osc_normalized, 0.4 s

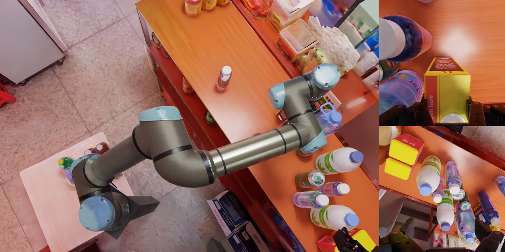R 374 -363 1234, 51 -1 -86, -2 100 -3, 88. L 752 -95 975, 12 -7 -99, 47 89 -1, 49. Camera 220 71 2058, 20 13 -97, 55 -84 0

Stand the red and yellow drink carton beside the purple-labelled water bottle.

[0.000, 0.000, 0.000, 0.000, 0.000, 0.000, -1.00, 0.000, -0.003, 0.024, 0.004, -0.001, 0.001, -0.58]
